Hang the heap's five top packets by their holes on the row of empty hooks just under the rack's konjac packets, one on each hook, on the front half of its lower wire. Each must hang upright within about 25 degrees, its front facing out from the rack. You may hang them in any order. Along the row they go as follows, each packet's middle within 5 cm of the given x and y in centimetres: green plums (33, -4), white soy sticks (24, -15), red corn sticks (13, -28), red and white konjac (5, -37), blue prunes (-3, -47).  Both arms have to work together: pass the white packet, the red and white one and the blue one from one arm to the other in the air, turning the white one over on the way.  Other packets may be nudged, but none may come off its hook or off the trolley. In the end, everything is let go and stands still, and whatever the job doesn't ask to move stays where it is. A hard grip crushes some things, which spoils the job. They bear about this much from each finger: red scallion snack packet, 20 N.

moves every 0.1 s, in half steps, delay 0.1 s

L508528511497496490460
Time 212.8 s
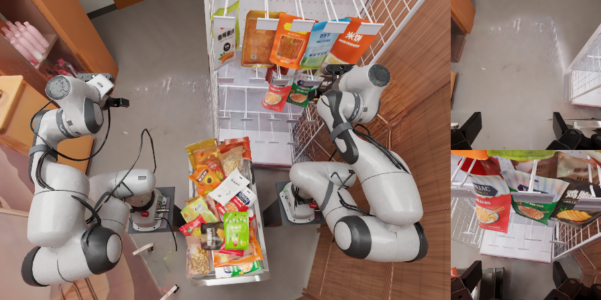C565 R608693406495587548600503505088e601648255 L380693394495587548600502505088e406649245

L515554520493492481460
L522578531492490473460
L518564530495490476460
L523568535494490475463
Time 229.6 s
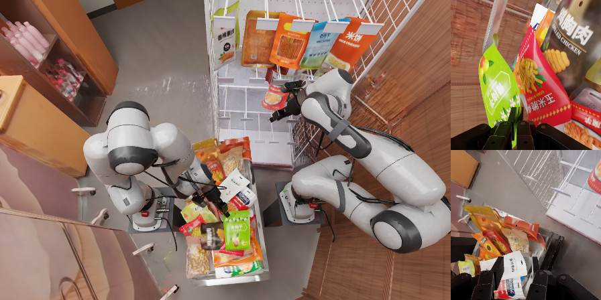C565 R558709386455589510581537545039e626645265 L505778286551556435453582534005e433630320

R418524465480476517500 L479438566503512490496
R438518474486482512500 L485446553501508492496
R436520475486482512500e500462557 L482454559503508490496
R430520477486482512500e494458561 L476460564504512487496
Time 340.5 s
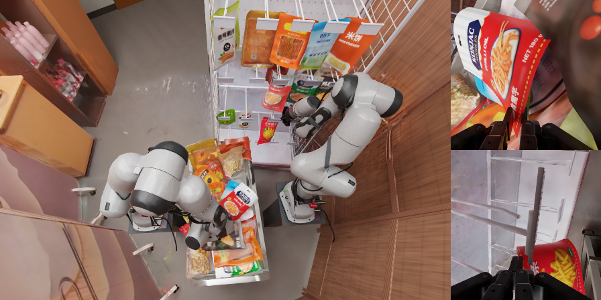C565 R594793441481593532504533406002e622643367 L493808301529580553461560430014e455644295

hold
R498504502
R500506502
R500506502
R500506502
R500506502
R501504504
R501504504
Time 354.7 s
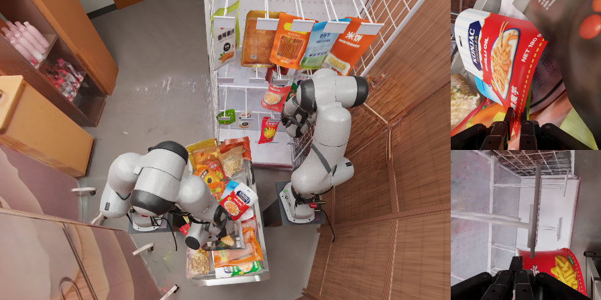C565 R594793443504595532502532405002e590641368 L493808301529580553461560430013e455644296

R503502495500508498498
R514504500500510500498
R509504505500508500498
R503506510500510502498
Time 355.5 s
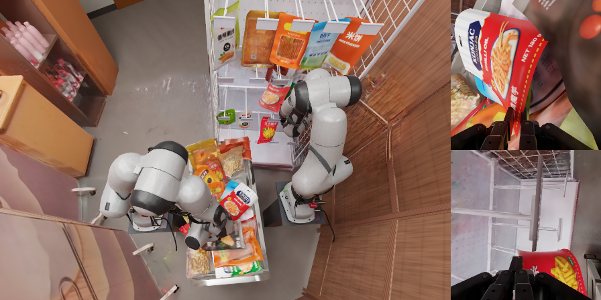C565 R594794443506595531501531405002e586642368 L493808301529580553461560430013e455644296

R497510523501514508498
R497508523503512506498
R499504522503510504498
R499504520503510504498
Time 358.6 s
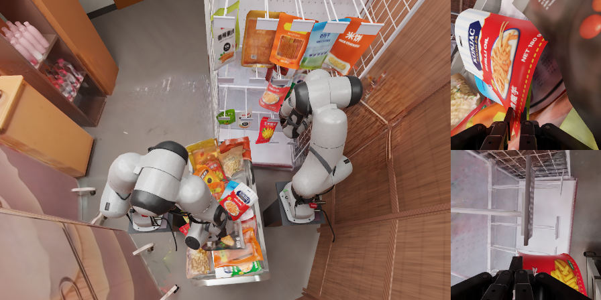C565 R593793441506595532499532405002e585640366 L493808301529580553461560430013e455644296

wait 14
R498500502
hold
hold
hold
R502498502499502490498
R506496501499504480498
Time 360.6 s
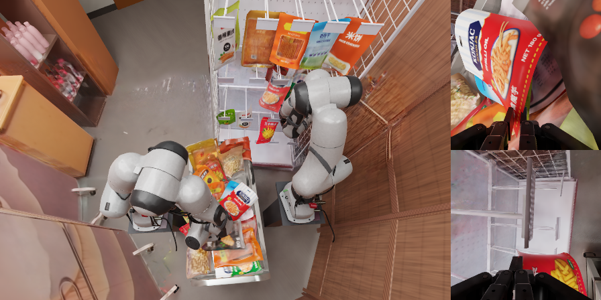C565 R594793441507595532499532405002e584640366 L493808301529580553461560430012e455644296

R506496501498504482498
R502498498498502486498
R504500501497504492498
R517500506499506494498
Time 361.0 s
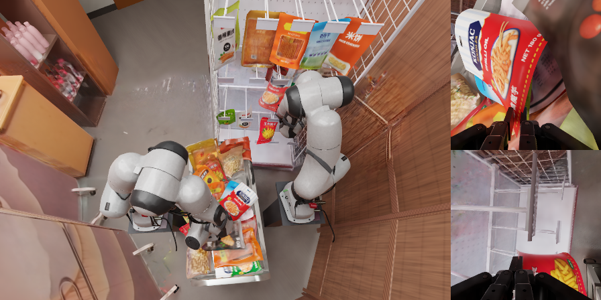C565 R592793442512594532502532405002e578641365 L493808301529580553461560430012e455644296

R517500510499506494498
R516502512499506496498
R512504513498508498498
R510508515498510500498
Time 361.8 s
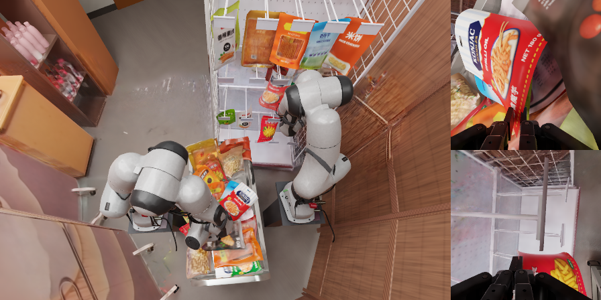C565 R595794445513594532500532405002e579643367 L493808301529580553461560430012e455644296

R503508506498510502498
R500504502498510502498
R500502500498508500498
R500502498498508500498
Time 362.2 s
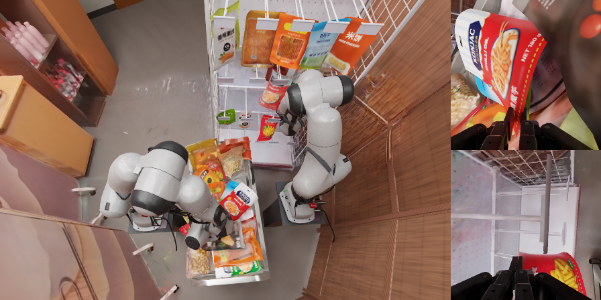C565 R595795446512594532497532405002e581643369 L493808301529580553461560430012e455644296

R500502498498508500498
R500502498498506500498
hold
hold
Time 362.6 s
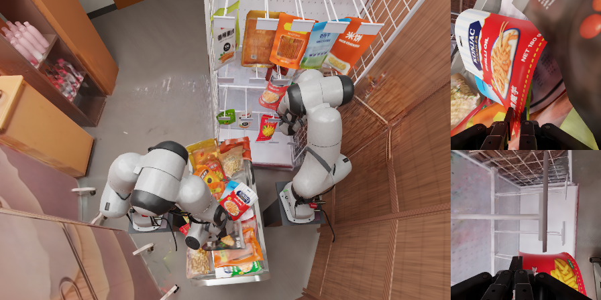C565 R595795446513594531495532405002e581643369 L493808301529580553461560430012e455644296

hold
hold
hold
R500502502500504502498
R501504508501506504498
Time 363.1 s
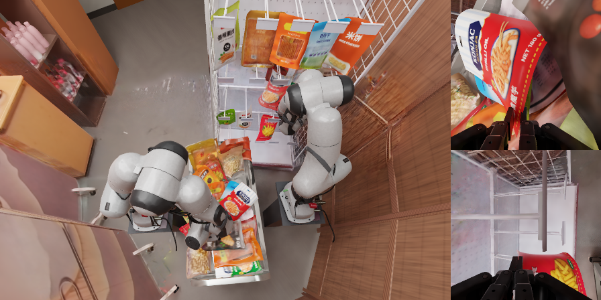C565 R595795446513594531494532405002e581643369 L493808301529580553461560430012e455644296

R501506510503506506498
R502508514503508508498
R500508518503510510498
R498508516503508508498
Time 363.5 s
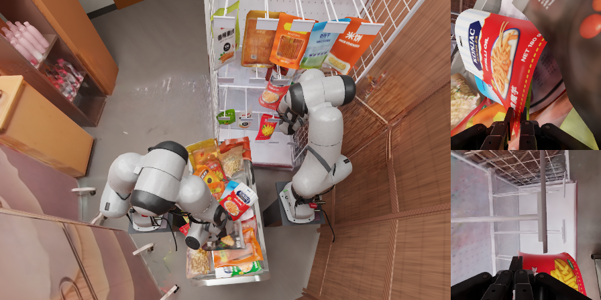C565 R595796447512595530490532406002e583644370 L493808301529580553461560430012e455644296

R498508518505510509498
R498510518505512509498
R497510521506514511498
R497512525506514513498
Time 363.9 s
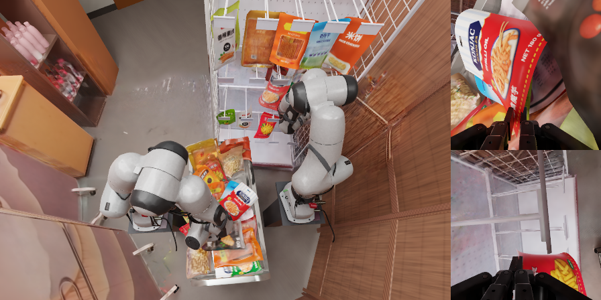C565 R595796449510595530483532407002e585644371 L493808301529580553461560430012e455644296

R499510520506510511498
R498508516505506507498
R498504512505502505498
R500504512505500503498
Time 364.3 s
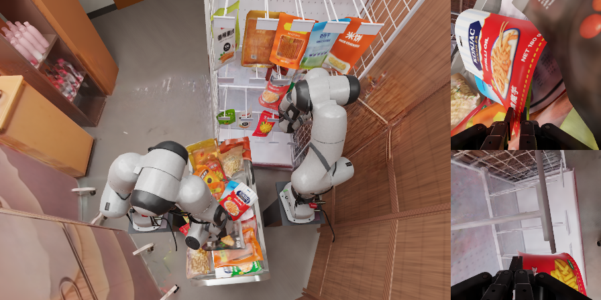C565 R595797450508595530477531408002e588645372 L493808301529580553461560430012e455644296

R499504510505500503498
R499504510
R499504508
R499502504
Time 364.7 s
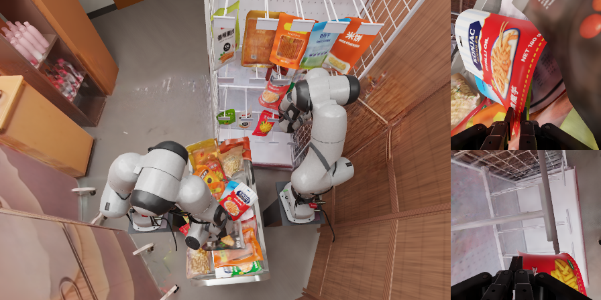C565 R595798451507595532476532408002e588646373 L493808301529580553461560430012e455644296

hold
hold
hold
hold
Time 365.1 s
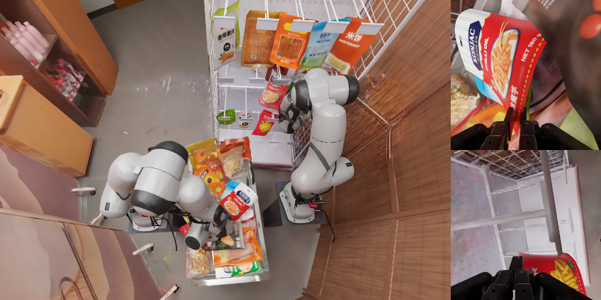C565 R595798451506594532476533409002e588646374 L493808301529580553461560430012e455644296

hold
R502498500500500500514 L500496500502500498490
R502498502500500500510 L500492500506500497490
R504498501500500500508 L500480502515502492490
R506498501 L500470502525504489490
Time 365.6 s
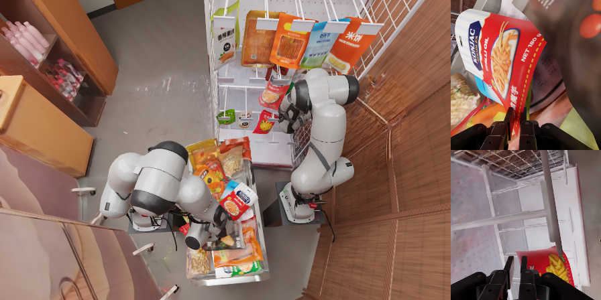C565 R595798452506594532476533409012e588646374 L493808302529579554461561431012e455644294

R512486496 L503458506534506483490
R517474492 L505448503537508479490
R517462473 L505434507537508479490
R514450456 L506424513539508476491
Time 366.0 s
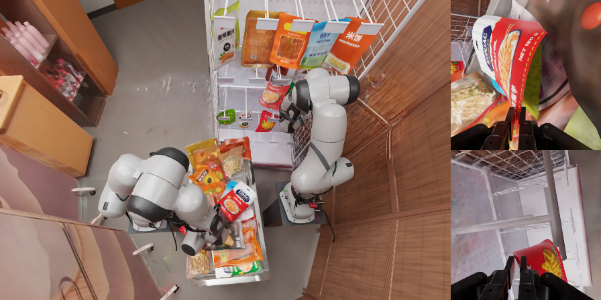C565 R596797452506594533475533409012e589646373 L493804303534569564462572442009e455645290

R505456423 L507414519537508477492
R500462397498494498500 L511404521537508477493
R495472408498494498500 L514420512526506480495
R489478405498494498500 L514408512522502483500
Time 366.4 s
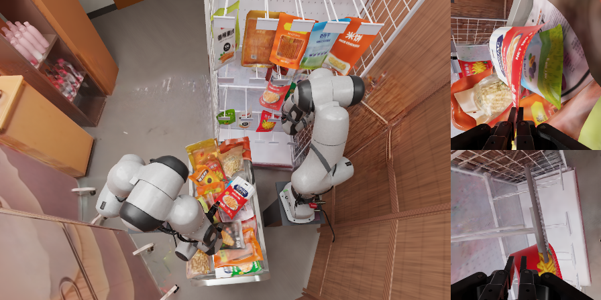C565 R598793444507594533475534409012e587641368 L492796307542552574466585460004e453645285

R491482406 L512392516518498487500
R494482414 L511386519518498487500
R489490403490498497500 L509380519523498491497
R482494396481498497500 L507378519529498492497
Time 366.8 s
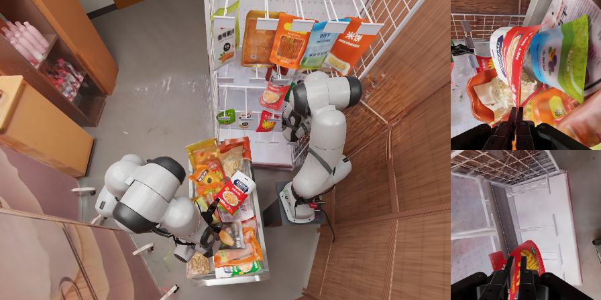C565 R597792435507594533475534409012e583639364 L492789310541546579469588465004e450643284

R483494403479498497500 L504392514529498494497
R479498408473498496500 L502392514536496495497
R478502410469500496500 L498390516540494497497
R470504417465500497500 L499380520542494496497
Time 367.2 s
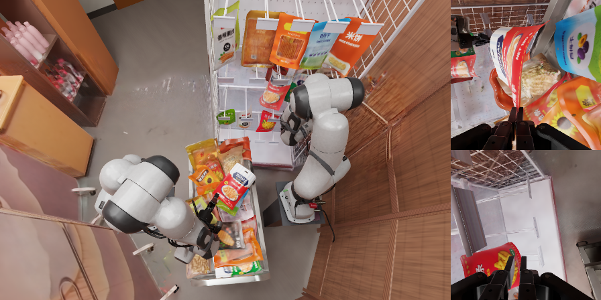C565 R594794424509597524476526406012e583636360 L491778314539533586471593477004e446640283

R469506423464500499500 L503374520542492496497
R480500442471500498500 L508390513532494496497
R481500448469496498500 L512416502522496495497
R478504446465496499500 L515440494512500496497
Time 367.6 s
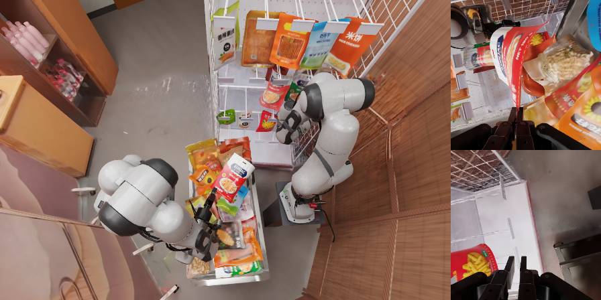C565 R589797414509599508474510404012e589633358 L489765319535516592472596494004e445640282

R463508434460494503500 L515452490508500497497
R452510428457492508500 L514458488
R443502423460490516500 L514458488
R439492422467488523500 L514458486
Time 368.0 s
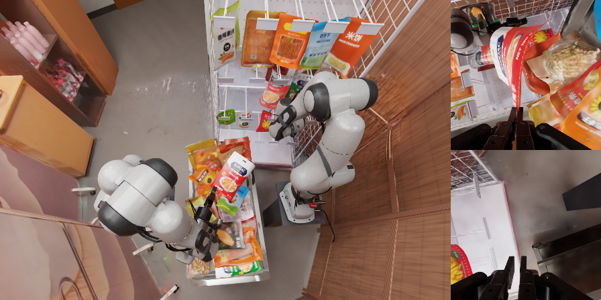C565 R582799405506599489474491404012e592633358 L489764319535514593472596496004e444639282

R446488431473488524500 L513464488
R448472432479492525500 L509474491
R448456430481496525500 L503486495
R446442429483500525500 L500496502
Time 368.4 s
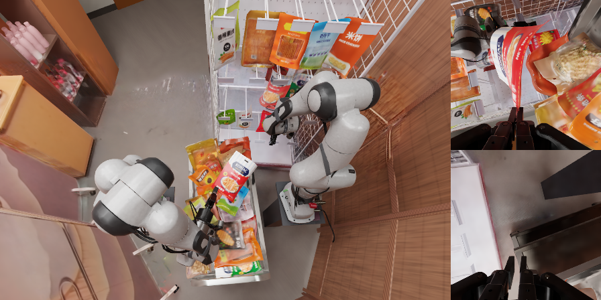C565 R573798398494598480477479405012e594633357 L491759317535512593473596497004e442638282

R448428428483502523500 L497502505
R450418430485504520500 L495506505
R452412432484506518500 L495506505
R470432446489504512500 L497506505
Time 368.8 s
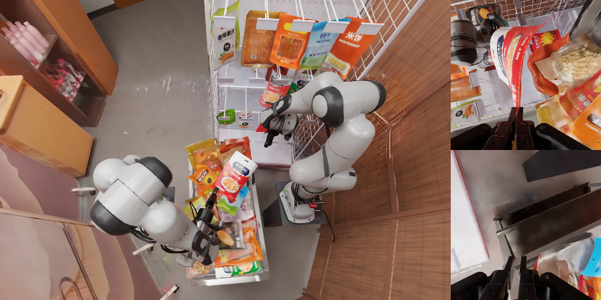C565 R563791391481594473475469408012e595629350 L491759317535512593474596497004e441637282

R473430447489504510500 L498506502
R470428446485508510500 L500504502
R462420441481510511500 L500504502
R471434451487506508500 L500504502
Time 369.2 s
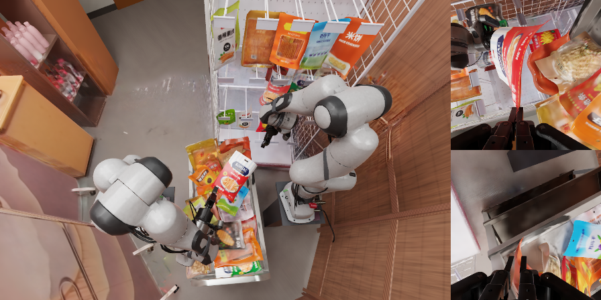C565 R556780386473591468472460413012e593625339 L490759318535512593473596498003e441637282

R469430454487508506500 L500504502
R463426451483512506500 L500504500
R454418444479516507500 L502504500
R465434452484514504500 L502504500
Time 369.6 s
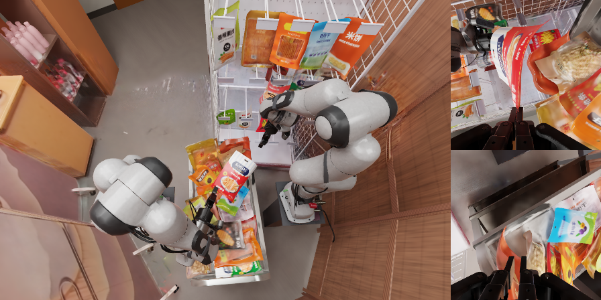C565 R551773382467587464469454417012e591623331 L490759318535512593473596498003e441637282

R462430457484514502500 L502504500
R459424455480516503500 L502504500
R453416450476518503500 L502504500
R462430461482514502500
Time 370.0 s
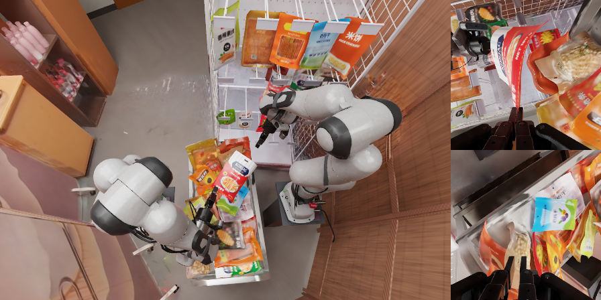C565 R544763377462583459463446425012e590622322 L490759318535512593473596498003e442637282

R461426463480516503500
R458422459478518503500 L504502497
R454416458476520503500 L504502497
R463428465480514503500 L504502497
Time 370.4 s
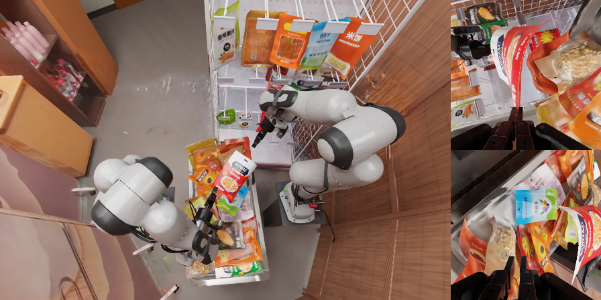C565 R539755374457579456458440432012e589622316 L490759318535512593473596497003e442637282

R467434468482512502500
R472440470482512502500
R474444471482512502500
R476450473484510502500
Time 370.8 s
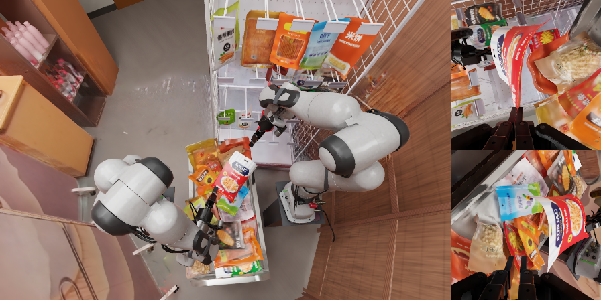C565 R534747371453575453454434440012e590622310 L490759318535512593473596497003e442637282

R480456474486508502500
R483460476488506502500
R485464478490504501500
R485464480490504501500
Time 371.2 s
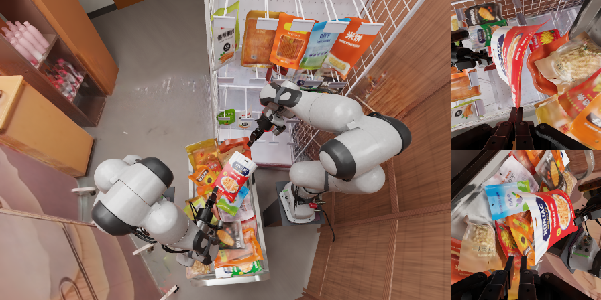C565 R532743369451573452452432444012e590622308 L490759318535512593473596497003e442638282

R485464480490504501500
R485464480490504501500
R489470479490502501500
R493476481492502501500
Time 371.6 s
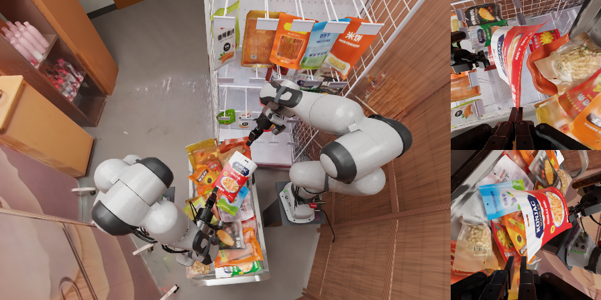C565 R530741369450572452451431447012e590622307 L490759318535512593473596497003e442638282

R496480482494500501500
R496482484
R496482484
R496482484
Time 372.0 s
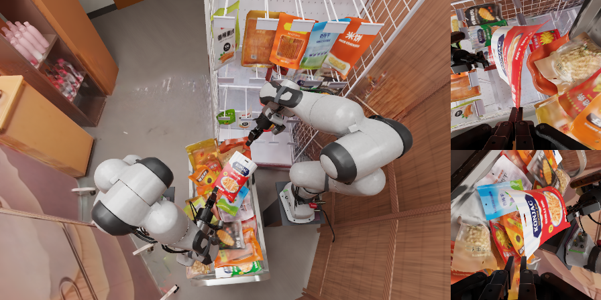C565 R530740368450572451451430448012e590622306 L490759318535512593473596497003e442638282

R498484488
R499488492
R499494496
hold
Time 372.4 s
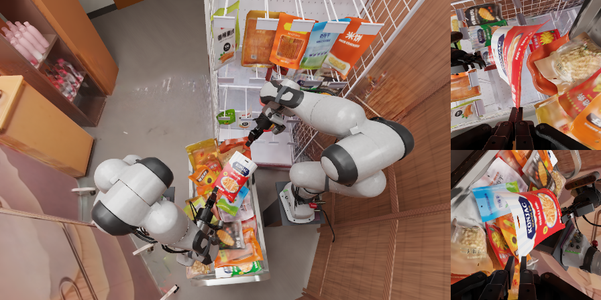C565 R529738367450571450451429449012e590622305 L491759318535512593473596497003e442638282

hold
hold
hold
hold
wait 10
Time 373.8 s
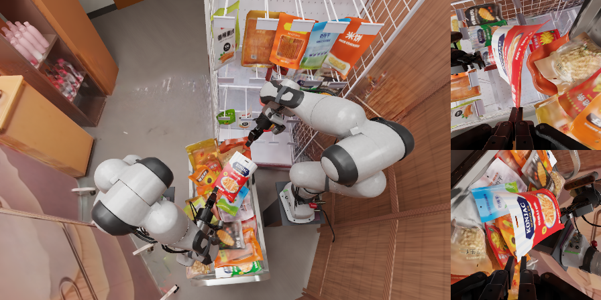C565 R529738366450570450451429449012e590622305 L490759318535512593473596497003e442638282

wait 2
R490516501489496512528
R478532501477492521528
R466546503466488531526
R457554508459486540516
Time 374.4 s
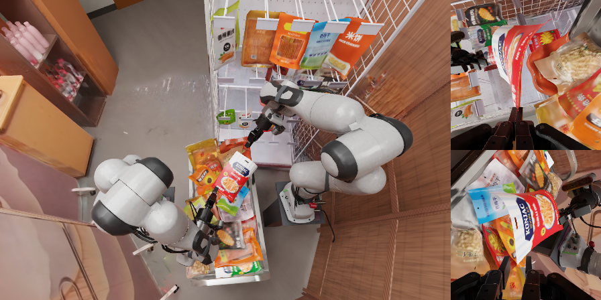C565 R529740365449567446454426452028e590622311 L490759318535512593473596497003e442638282

R448552505461486538507
R448548501466488535500
R456532500478492527500
R459520496487494520500
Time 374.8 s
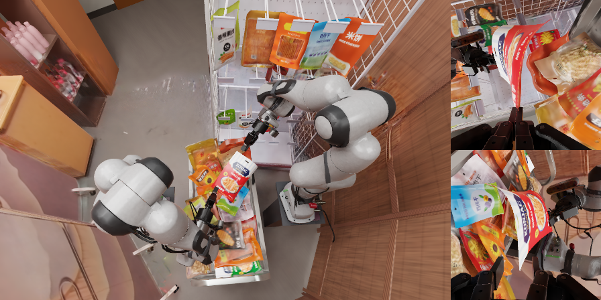C565 R524748364443549433467413464040e591624335 L490759318535512593473596497003e442638282

R465508493494496513500
R468502488499496508500
R474498489503496506500
R476500489505496505500
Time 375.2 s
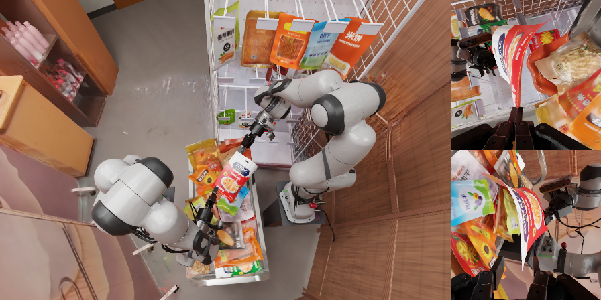C565 R520751362441541430472409470040e591627344 L490759318535512593473596497003e442638282

R479502491505496505500
R480506489505496503500
R480510487505498503500
R480512487505498503500
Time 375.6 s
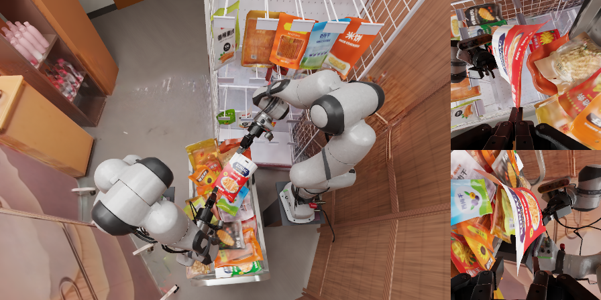C565 R518751361442541430473409470040e590627345 L490759318535512593473596497003e442638282

R482512488506498503500
R487510492506498503500
R491508493506498503500
R493508495506498503500
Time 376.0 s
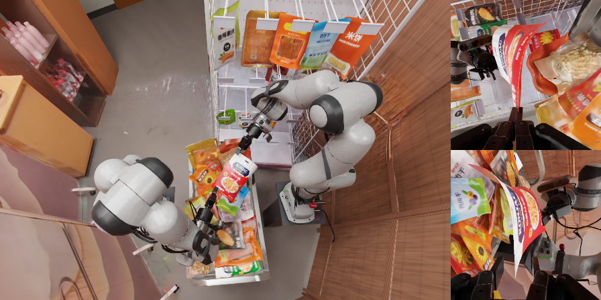C565 R517752360442540429473408470040e590627345 L490759318535512593473596497003e442638282

R494508497506500503500
R494508497506500503500
R495506495
R497504496
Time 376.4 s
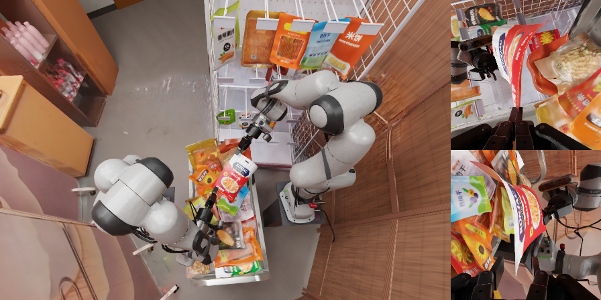C565 R516752359441541430474409468040e590627345 L490759318535512593473596497003e442638282

hold
hold
hold
hold
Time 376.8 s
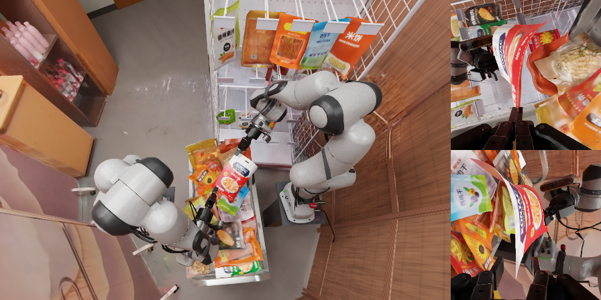C565 R516753359441542431475409467040e590627345 L490759318535512593473596497003e442638282

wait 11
R500498498500500498460
R500498498500500498460
R500498498500500498462
R500498498498500498473
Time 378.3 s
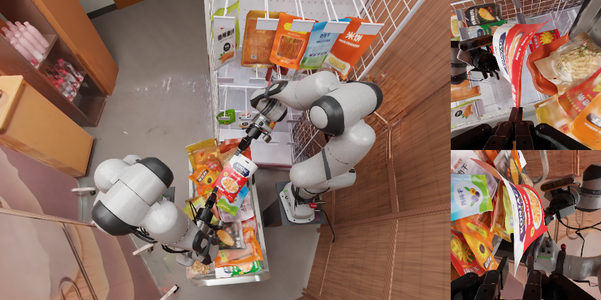C565 R516753359441542431474409467022e590627344 L490759318535512593473596497003e442638282

R500500498498500500482
R498498498498498500493
hold
hold
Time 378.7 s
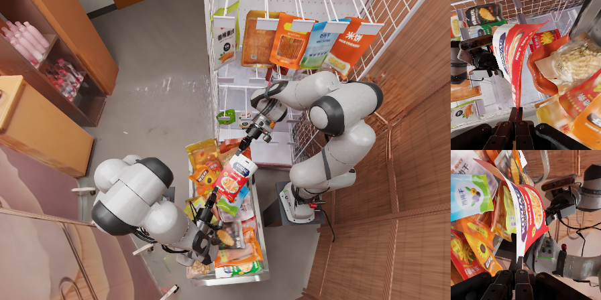C565 R516753360441542431474409467003e590627344 L490759318536512593474596498003e442638282

hold
hold
hold
hold
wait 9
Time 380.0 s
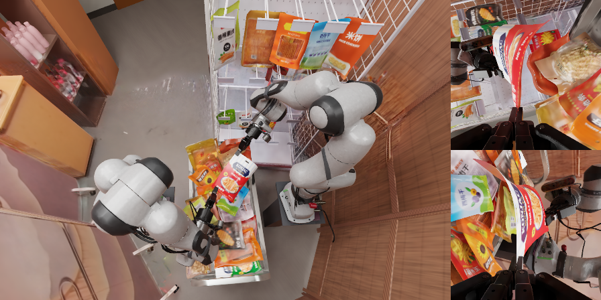C565 R516753360442542430474409467003e590627345 L490759318536512593474596498003e442638282

hold
hold
hold
L500500502498500500530
L500500502498500500530
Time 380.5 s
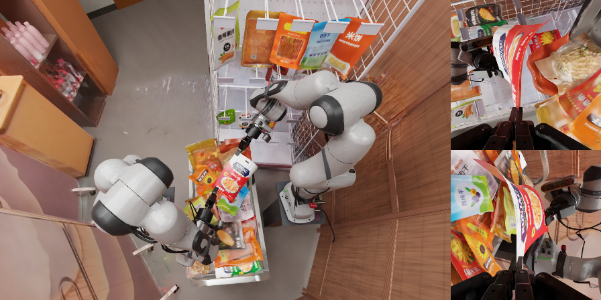C565 R516753359442542430475409467003e590627345 L490759318536512593474596498004e442637282

L500500502498500500527
R501504506 L498500502500500500518
R504506512 L500500500500500500509
R504508512504504497497
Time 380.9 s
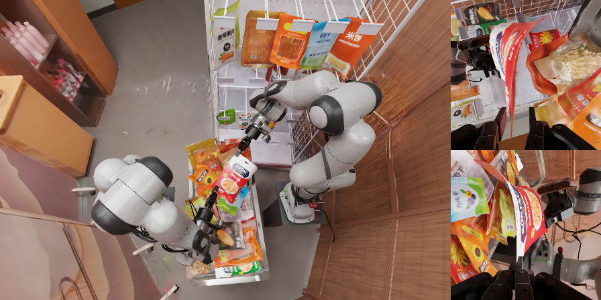C565 R516752358443540428476408468003e589627345 L490759318535513593474596497033e442637282

R504508512504504497497 L501498496
R504508512504504497497 L501498496
R504506512 L501498496
R503504510 L501498496
